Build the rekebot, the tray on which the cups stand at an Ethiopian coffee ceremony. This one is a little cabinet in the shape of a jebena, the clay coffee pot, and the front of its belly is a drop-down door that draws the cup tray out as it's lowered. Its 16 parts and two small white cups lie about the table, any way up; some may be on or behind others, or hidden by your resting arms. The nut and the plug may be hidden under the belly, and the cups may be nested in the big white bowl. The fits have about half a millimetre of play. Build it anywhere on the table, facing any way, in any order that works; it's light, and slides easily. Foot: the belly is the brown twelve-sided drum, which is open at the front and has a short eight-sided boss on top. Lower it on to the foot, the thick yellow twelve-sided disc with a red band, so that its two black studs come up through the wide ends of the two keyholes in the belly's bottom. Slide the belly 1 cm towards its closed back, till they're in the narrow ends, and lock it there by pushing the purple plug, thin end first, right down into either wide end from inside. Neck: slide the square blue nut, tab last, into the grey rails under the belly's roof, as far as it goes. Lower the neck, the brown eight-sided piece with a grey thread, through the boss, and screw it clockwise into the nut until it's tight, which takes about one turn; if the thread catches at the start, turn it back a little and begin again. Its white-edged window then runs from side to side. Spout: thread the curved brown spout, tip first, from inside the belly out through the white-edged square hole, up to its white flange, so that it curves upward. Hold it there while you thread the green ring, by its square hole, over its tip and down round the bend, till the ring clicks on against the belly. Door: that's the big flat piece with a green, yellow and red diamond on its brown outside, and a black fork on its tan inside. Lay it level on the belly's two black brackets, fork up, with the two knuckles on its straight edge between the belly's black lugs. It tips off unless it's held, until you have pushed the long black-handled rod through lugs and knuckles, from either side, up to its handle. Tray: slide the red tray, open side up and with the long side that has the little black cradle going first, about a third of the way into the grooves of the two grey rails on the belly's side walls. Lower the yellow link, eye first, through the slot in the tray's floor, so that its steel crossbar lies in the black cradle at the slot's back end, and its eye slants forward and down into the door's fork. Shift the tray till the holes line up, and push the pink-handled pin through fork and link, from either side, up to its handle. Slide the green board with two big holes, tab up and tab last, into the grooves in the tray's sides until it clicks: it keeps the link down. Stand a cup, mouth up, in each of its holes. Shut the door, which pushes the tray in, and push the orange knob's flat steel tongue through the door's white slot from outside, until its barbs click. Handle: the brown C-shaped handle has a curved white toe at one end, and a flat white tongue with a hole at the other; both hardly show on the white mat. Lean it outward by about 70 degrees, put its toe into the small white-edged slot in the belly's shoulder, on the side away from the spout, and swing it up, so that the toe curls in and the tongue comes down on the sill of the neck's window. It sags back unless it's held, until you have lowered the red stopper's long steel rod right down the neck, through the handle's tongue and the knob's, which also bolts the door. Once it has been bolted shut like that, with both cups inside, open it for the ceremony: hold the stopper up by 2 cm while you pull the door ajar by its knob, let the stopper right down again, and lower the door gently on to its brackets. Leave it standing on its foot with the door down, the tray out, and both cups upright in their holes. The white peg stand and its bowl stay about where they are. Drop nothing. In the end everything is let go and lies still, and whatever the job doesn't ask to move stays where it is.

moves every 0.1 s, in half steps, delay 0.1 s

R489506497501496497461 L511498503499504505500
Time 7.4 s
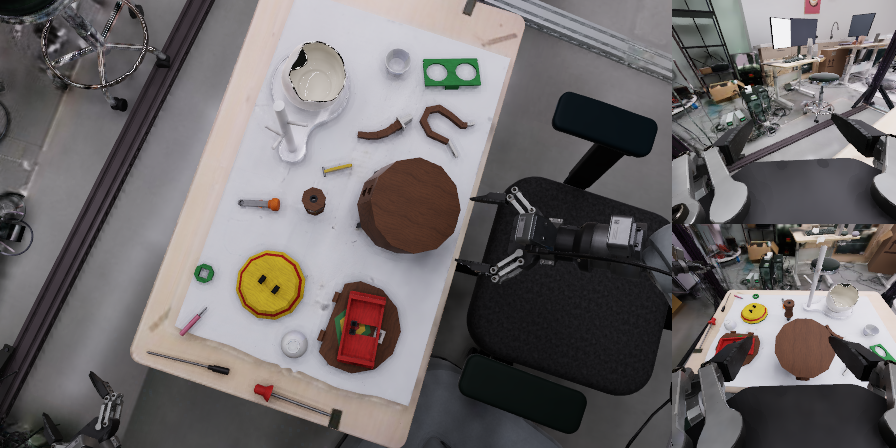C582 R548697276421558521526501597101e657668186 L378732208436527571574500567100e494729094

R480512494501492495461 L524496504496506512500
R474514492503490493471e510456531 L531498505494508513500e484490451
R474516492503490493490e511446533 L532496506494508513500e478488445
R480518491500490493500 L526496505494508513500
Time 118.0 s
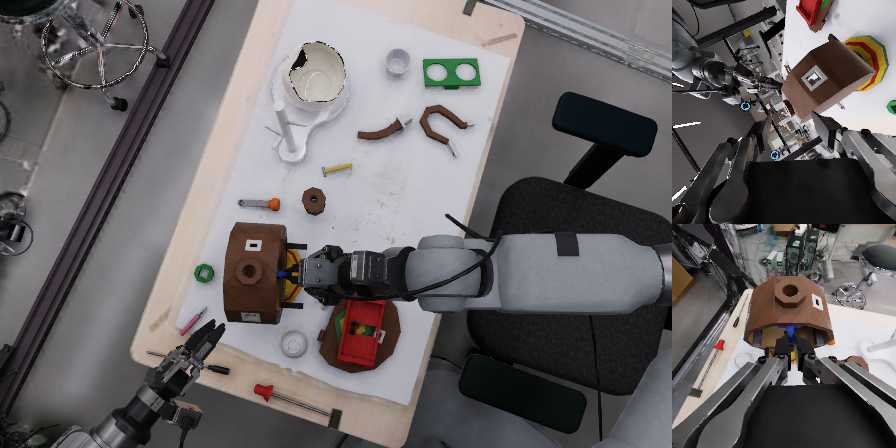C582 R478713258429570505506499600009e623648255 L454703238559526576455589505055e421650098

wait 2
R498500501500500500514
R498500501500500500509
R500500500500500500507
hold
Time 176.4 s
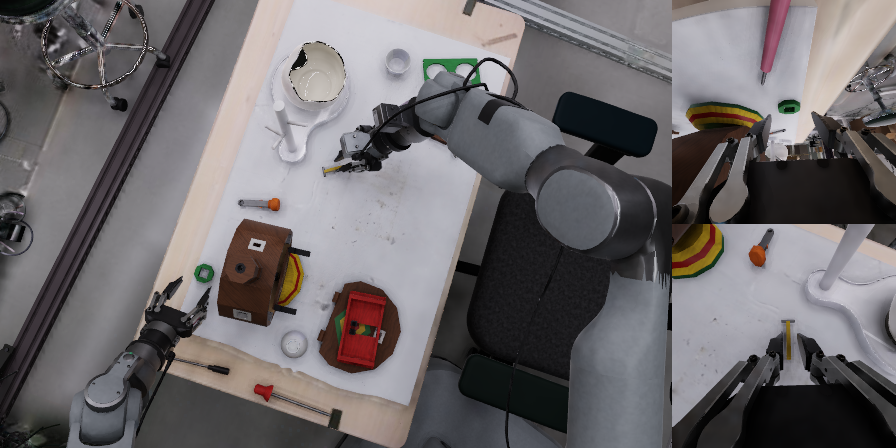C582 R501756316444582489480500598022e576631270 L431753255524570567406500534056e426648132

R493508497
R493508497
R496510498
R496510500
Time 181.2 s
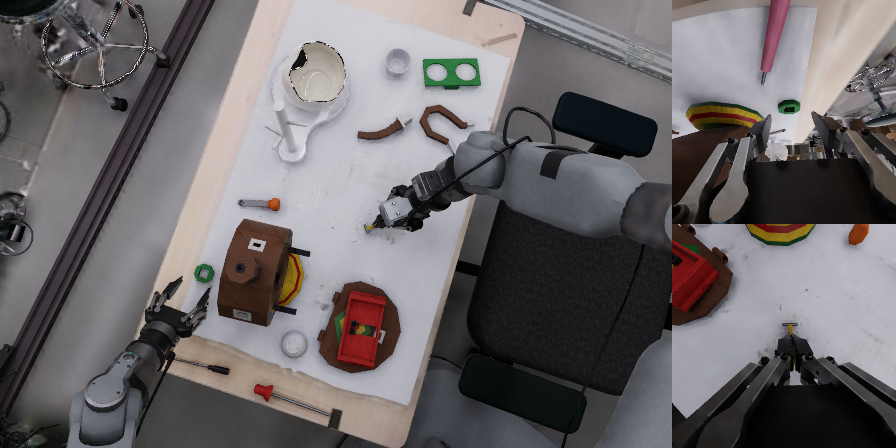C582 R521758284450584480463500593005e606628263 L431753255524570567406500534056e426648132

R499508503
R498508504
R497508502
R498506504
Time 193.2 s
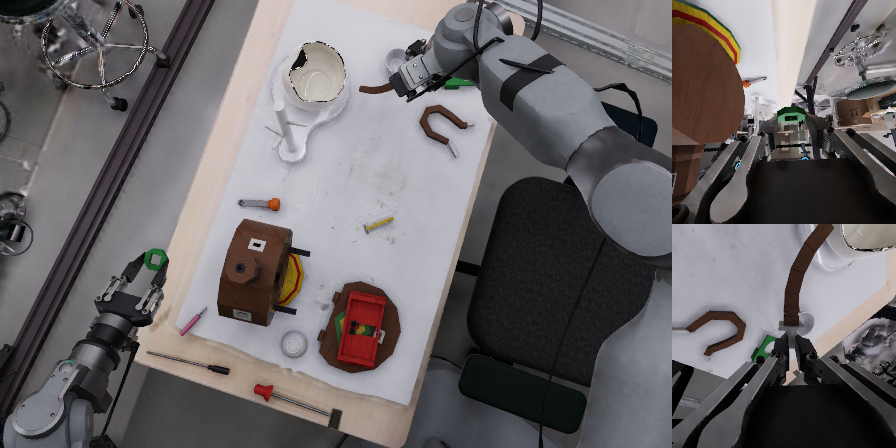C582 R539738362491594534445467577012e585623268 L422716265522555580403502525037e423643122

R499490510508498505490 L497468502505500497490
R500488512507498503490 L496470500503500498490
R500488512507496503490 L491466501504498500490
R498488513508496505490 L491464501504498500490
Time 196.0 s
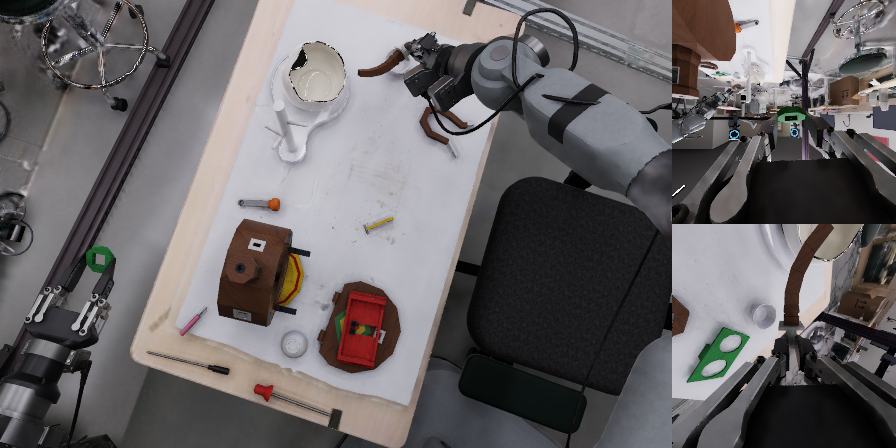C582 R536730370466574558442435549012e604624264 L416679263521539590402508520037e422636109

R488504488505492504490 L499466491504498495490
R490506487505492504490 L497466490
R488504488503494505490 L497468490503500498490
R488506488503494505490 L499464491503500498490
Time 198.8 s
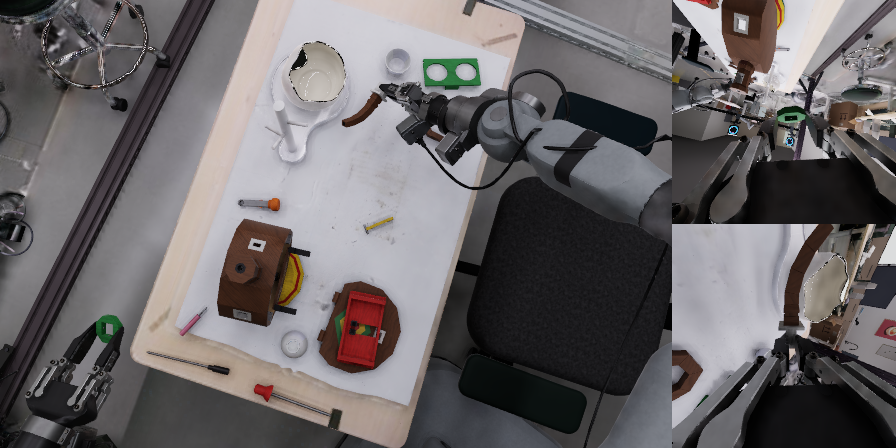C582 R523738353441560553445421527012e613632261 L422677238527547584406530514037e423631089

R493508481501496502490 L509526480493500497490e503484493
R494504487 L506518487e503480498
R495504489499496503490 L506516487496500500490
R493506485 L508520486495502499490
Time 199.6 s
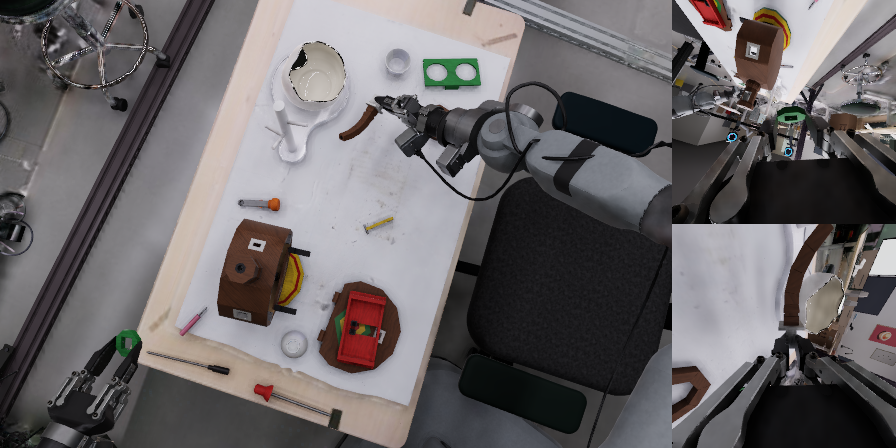C582 R521740347436558550446419524012e615633260 L426685233529553580407534512037e424628087

R494508483499496503490 L510528482492500498490e504478500
R493506481 L511526484493502500490
R497506488 L507516489
R494504487499498503490 L507518489496502500490
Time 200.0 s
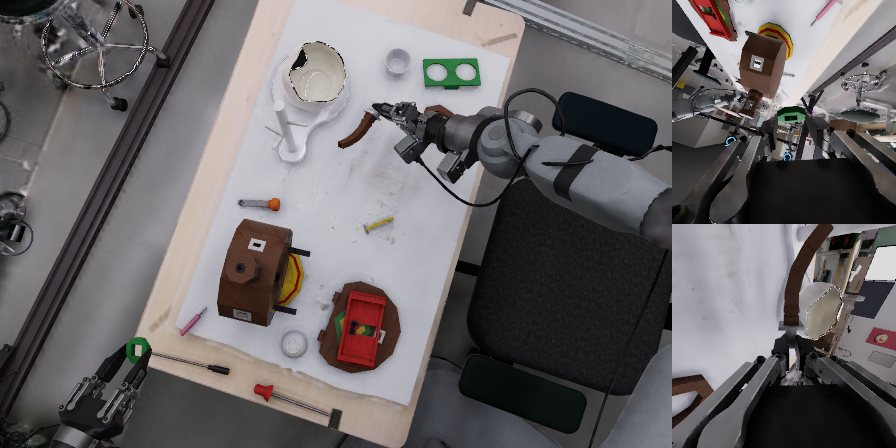C582 R520741344434557549447419524012e615634260 L428690230530556577407536511037e424626087

R493504485500496504490 L510522485495500499490e503484501
R493504481 L512526481493500497490e504480500
R494504483499496503490 L510526482493502500490
R492504484 L511524484493502500490
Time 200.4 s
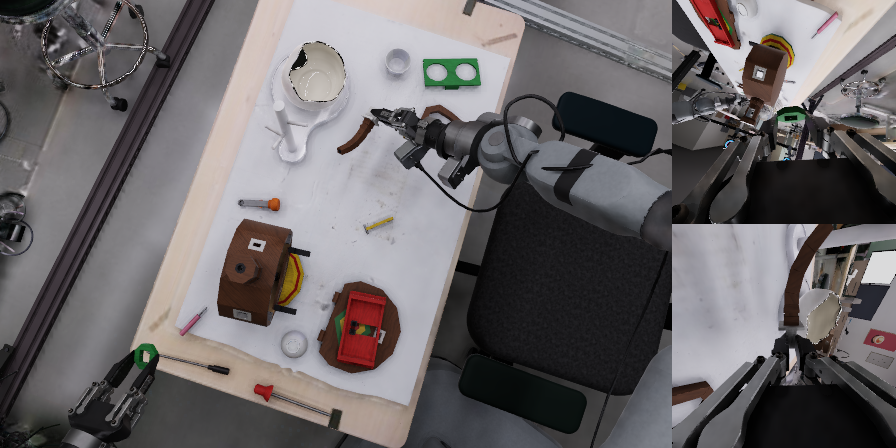C582 R519742341432556548448418522012e616635260 L429694227531559575408537510037e424624087

R494506483499496503490 L513524483493502500490
R493506481 L511524484493502500490
R494506483499496503490 L511524484495500499490e503482505
R494502487 L507516489e503478505
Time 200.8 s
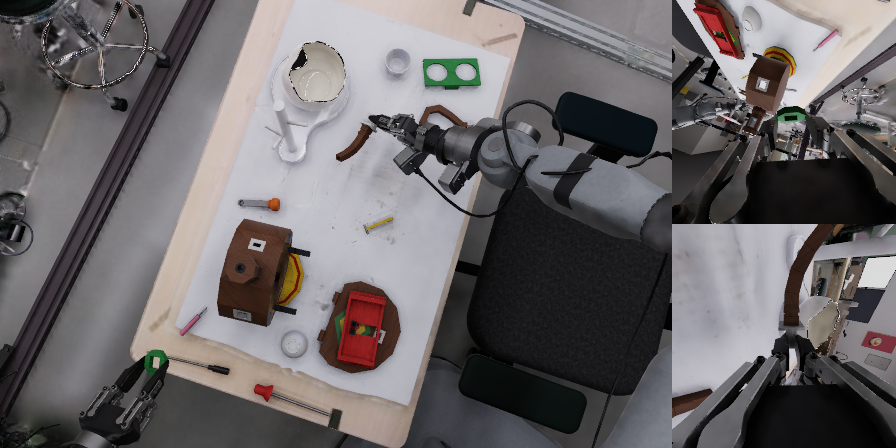C582 R518743338430555546449417521012e617635259 L432698224533562572408538509037e424624087

R497504488 L506516487496502500490
R494502487499498503490 L507516489496502500490
R494502487 L509518488496502500490
R496504486 L509518488496500500490
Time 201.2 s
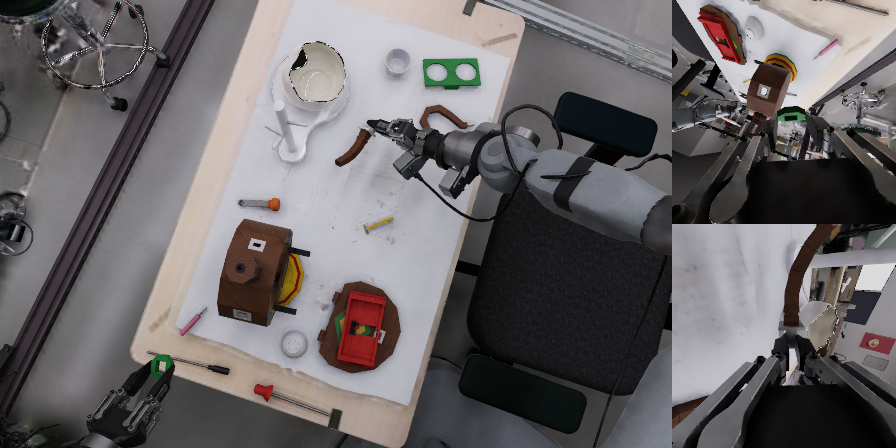C582 R517743336429554545450416521012e617636259 L433701222533563570408538509037e425621087

R494502487499498503490 L507516489495500499490e504482507
R495502489 L507514489e503480510
R497502490 L504510491497502502490
R495500491501498502490 L504510491
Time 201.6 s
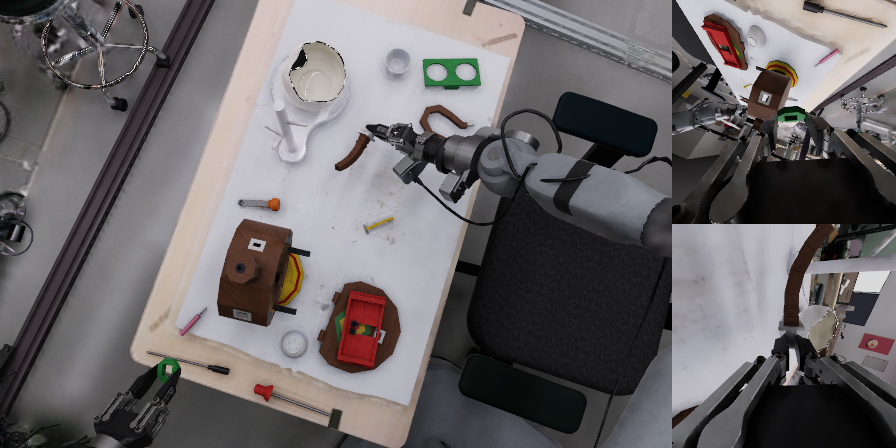C582 R517744334428553544451416521012e617636259 L434704220534565568408539508037e425619088

R496500493 L505510492497500499490
R499502494 L505510492
R498500492501498502490 L505510492497500499490e502484508
R498502492 L505510492e503482510
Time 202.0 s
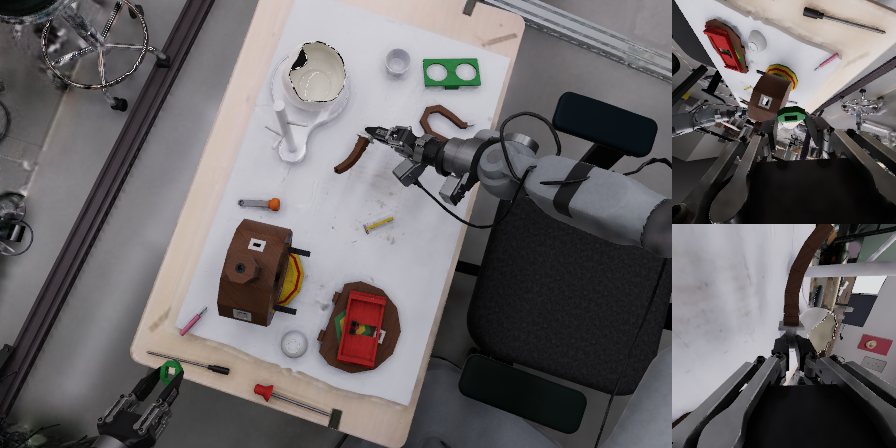C582 R516744333427552544451415520012e618636259 L435706219534566567408539508037e426619089

R498502492 L503508493498502501490
R496502493498498501490 L505508492
R497500495 L503508493497500499490
R498500497 L503508493
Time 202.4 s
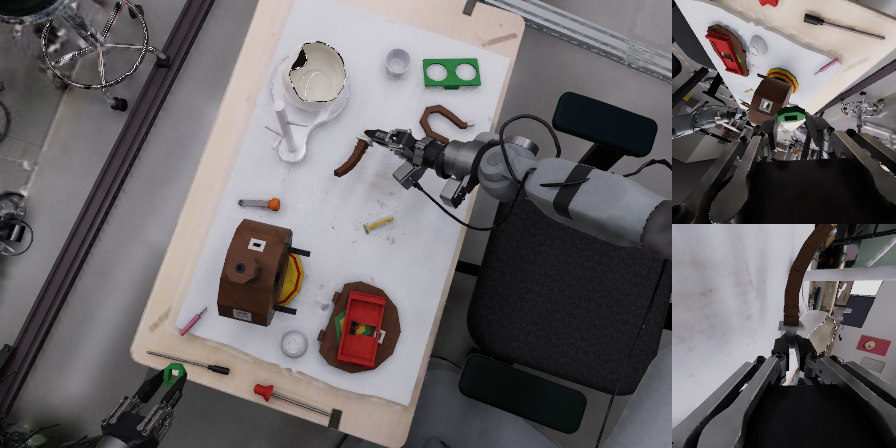C582 R516745331426552543452415520012e618637259 L436708218534567566408539508037e426617090

R497500495 L503508493
R496500493 L505508492497500499490e503484510
R496500493501498502490 L505510492e505482511
R497500495 L501504495
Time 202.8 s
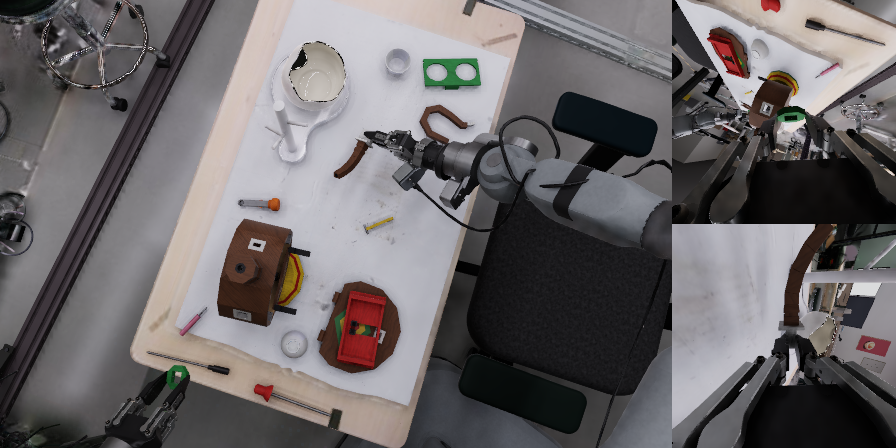C582 R516744331426552543452415520012e618637259 L437709217534568565409540507037e426616090

L501502497
hold
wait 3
R498500492498498501490 L505508492498502501490
R496502486 L511518487494502501490
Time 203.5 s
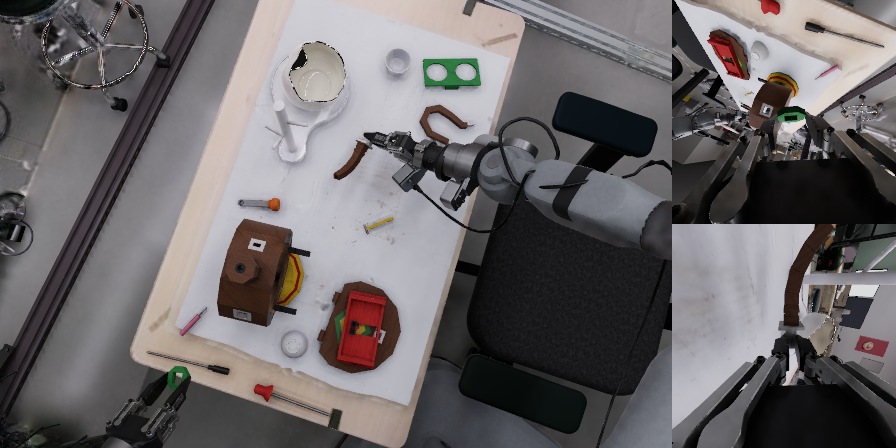C582 R515745330425551542452414519012e618637259 L437710216534568564408540507037e427614091

R498504485499498503490 L513524483493502500490
R499506482 L513524483493502500490
R499508482499498503490 L512524481494502501490
R496506482 L515526482494502501490
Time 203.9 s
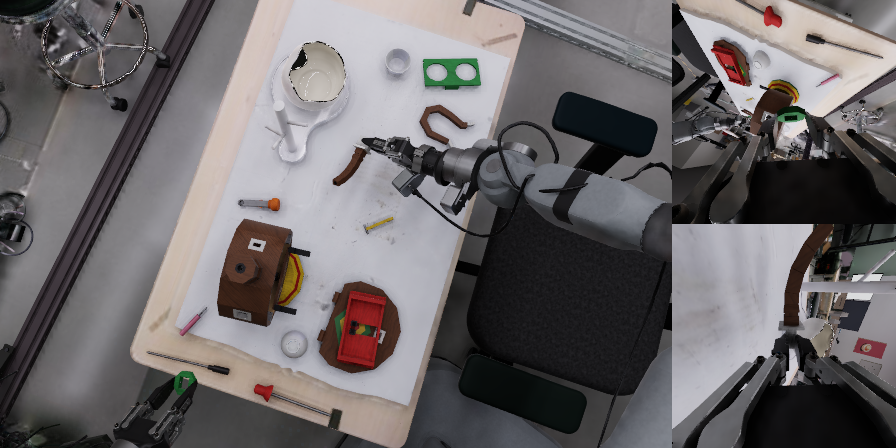C582 R514745327424550541453413518012e618637259 L439713213535571561408540507037e427614091

R499506482499498503490 L515526482493502500490e502492511
R496504482 L514528480493502500490e503490512
R500506488499498503490 L509516488
R497502488 L507514489497502499490
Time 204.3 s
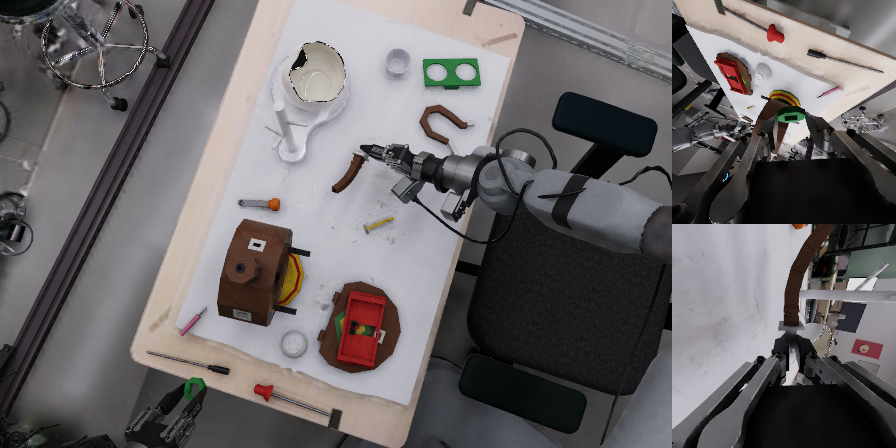C582 R514746324422548540455412518012e618638259 L442718210536574558408540506037e427613093

R499504487499498503490 L509518488497502502490
R497502483 L514524484495502503490
R499506482499498503490 L517526482494504501490
R497502483 L517526482496504500490
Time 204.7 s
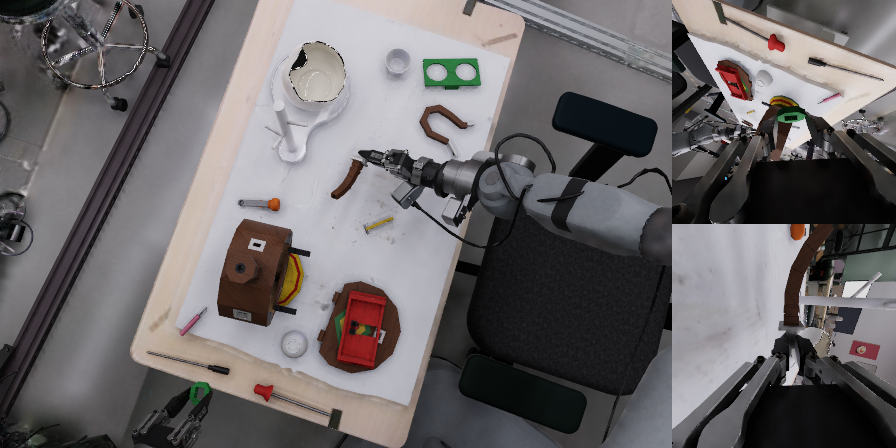C582 R513746321420546538457411517012e618638259 L444721208536575555408539506037e427613093

R499506482498498501490 L516526481496502500490
R497504483499498503490 L516526481494502501490e501494509
R497504483 L515524482495502503490e502492511
R497504488 L508514490
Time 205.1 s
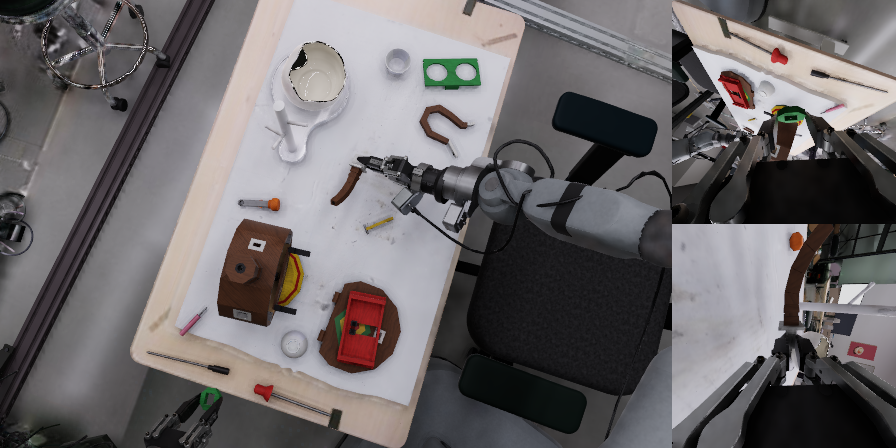C582 R512746318419545537458411517012e618638259 L447726204536577552408538507037e427613094

R495500484500498504490 L513512494500504504490
R495500477500496504490 L518516496502506508490
R494506471500496504490 L526520493503506510490
R493502474 L528522492505506509490
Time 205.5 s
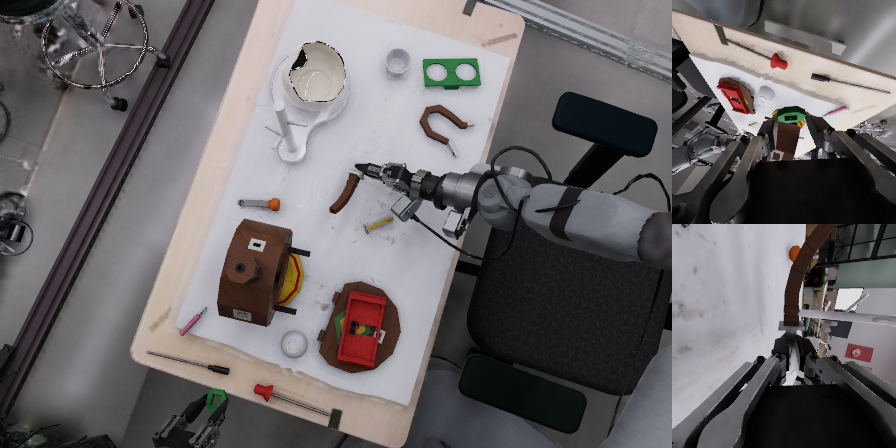C582 R511746314417543536460410515012e618639259 L449729204533579552406533510037e427613095

R494506471499498503490 L530520491504506507490
R496500482 L518514491
R497502483499498503490 L510498505505502504490
R493498481500498504490 L503488517511502507490
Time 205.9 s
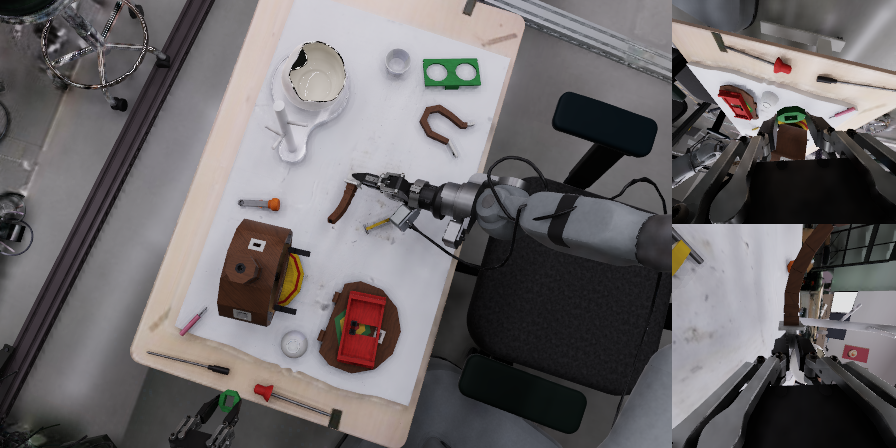C582 R509746309415540534463408515012e617639259 L453732203531579554405528514037e427613095

R492500475502498503490 L508482521513504506490
R491500473503496505490 L509478523513502506490
R491500473501496506490 L507478524514502508490
R496502482 L506484517510502505490
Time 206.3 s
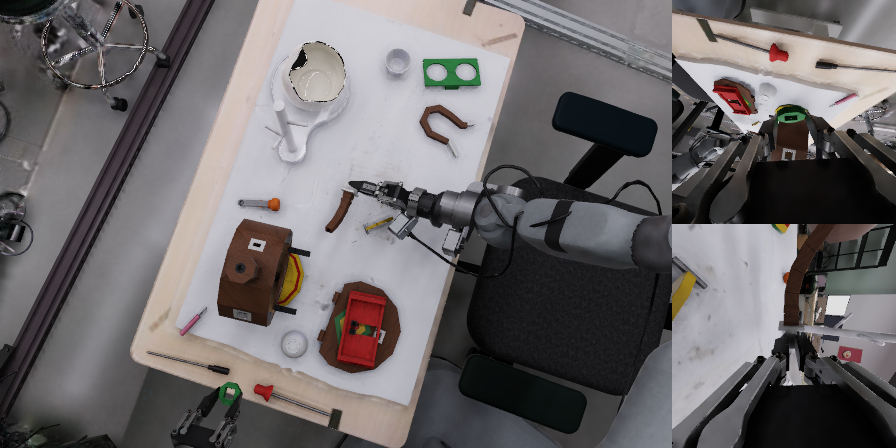C582 R507745305413536533466407512012e616639260 L454729207529575559404523518037e427614094

R495500484501498502490 L505482516509500504490
R492496484 L503478520511500503490
R493498481502498503490 L503474520511502503490
R490496480 L501474521512500504490
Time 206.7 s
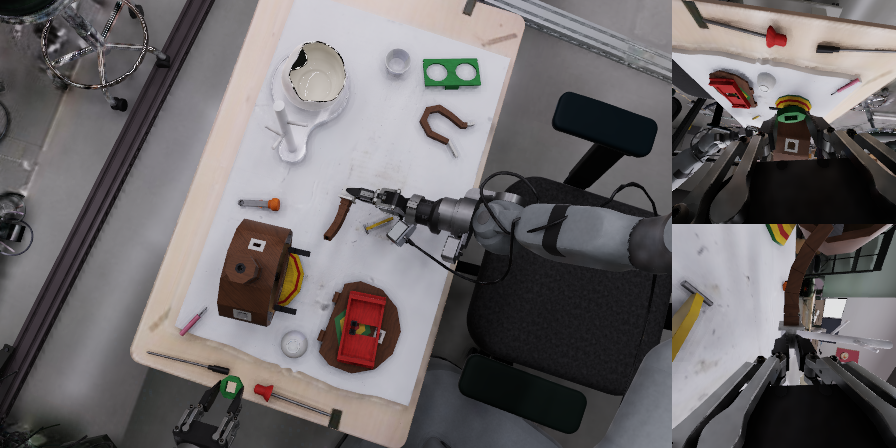C582 R506745301412534532468406511012e615639261 L455725210527572564404519520037e427614092

R493500481502498503490 L501474521512500504490
R490496480 L504474518512502504490
R494500483502498503490 L501474521512500504490
R492496484 L501474518511500503490
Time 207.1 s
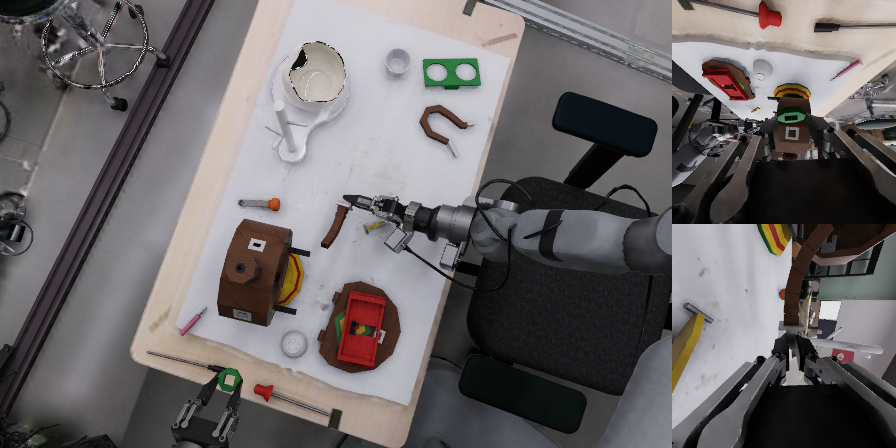C582 R504744298410531531470405509012e614639261 L455721214525567570403514521037e427614091

R493498485502498503490 L503472517509500504490
R491494485 L501472518509500504490
R492496484504498502490 L504470518511500503490e498512485
R491494482 L500470516511500503490e499514482
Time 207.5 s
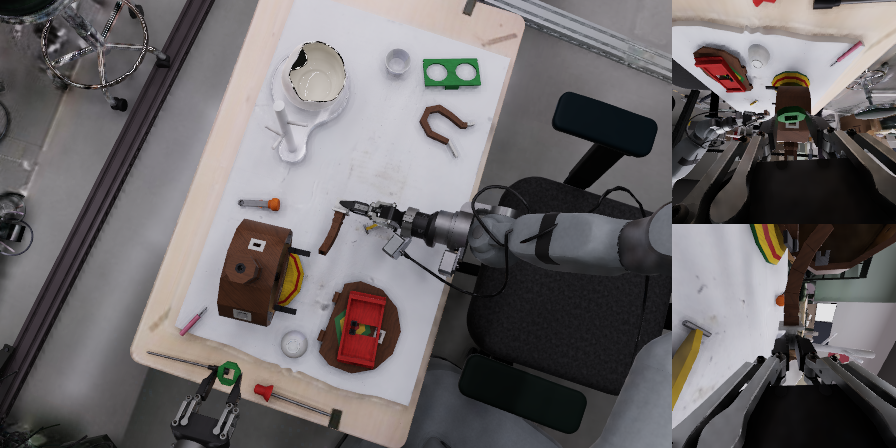C582 R502743295409528531473404507012e612639262 L456716218524562574403510522037e427614090

R491496482502498503490 L502472515511500503490
R491494485 L501472518511500503490
R493498488501498502490 L503478512510500501490
R492494486504498502490 L503478512510500501490
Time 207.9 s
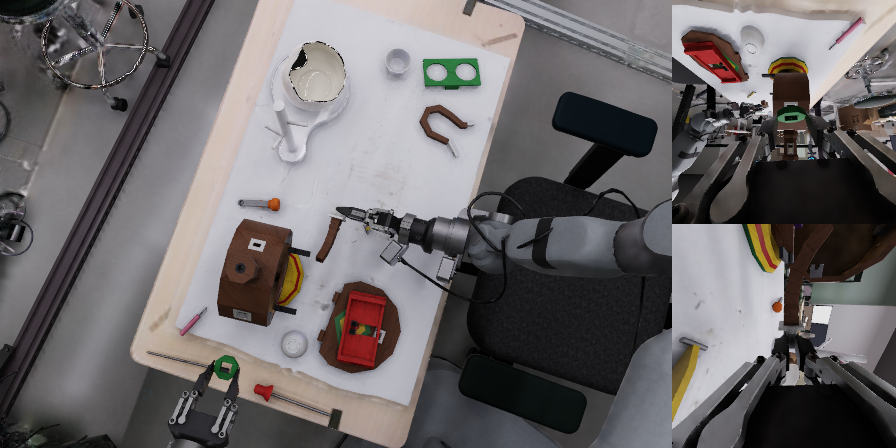C582 R501742292408526530475403505012e611640263 L456710221523557579403507523037e427616087

R490492483505498504490 L502476511508500502490
R488490480505498504490 L503470512509500504490
R486490481505498504490 L501468513511500503490
R485490479503496505490 L502468515511500503490
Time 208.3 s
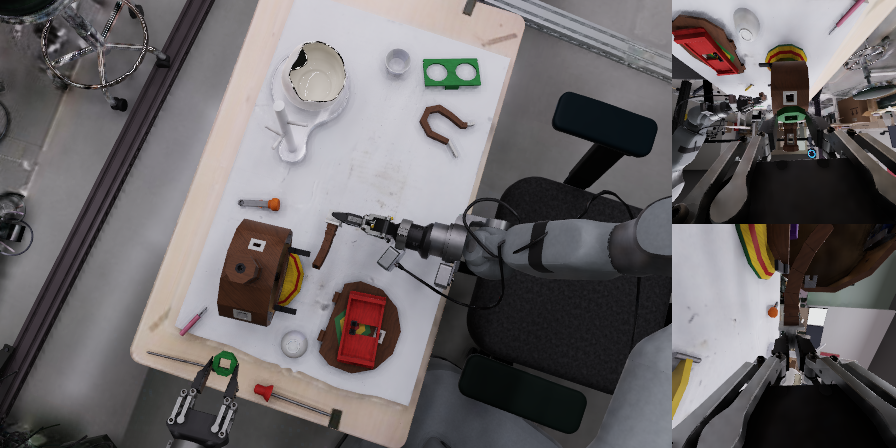C582 R498740288407522529477403501012e609640264 L456706223522552582403504523037e427616086

R490492483503498505490 L500474512510500501490
R490490483505498504490 L502478508508500502490
R486490481507498503490 L501484506505500501490
R482486478508496505490 L504484507505500501490
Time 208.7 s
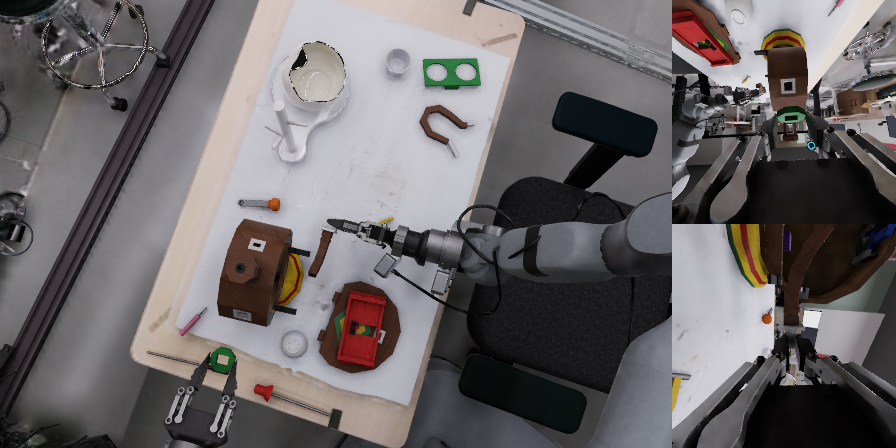C582 R496738285406518528481402498012e607641265 L456701225521548585403502524037e427616085

R484486477506496506490 L500482507505500501490
R487488482505498504490 L501484506505500501490
R486488481505498504490 L500488504
R485484479506498506490 L499494503
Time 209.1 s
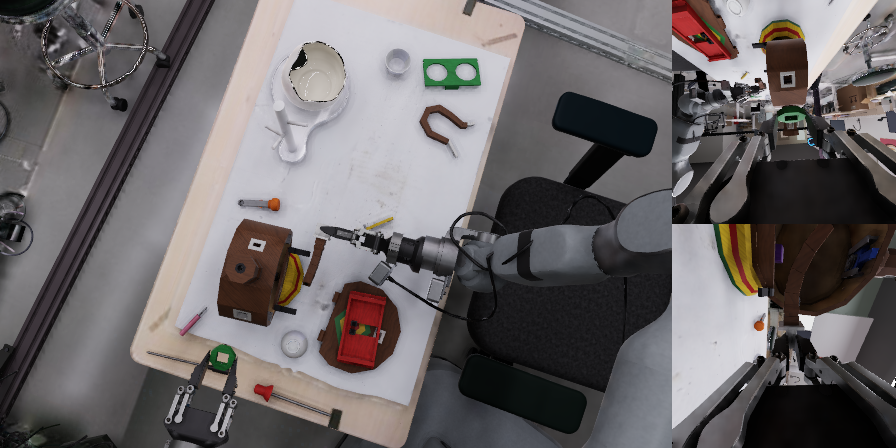C582 R493735281405513527484401493012e604641266 L457699226521545587403500524037e427616085

R485484479506496506490 L498496501
R485484479508496505490
R485486483508498505490
R486486481506498506490
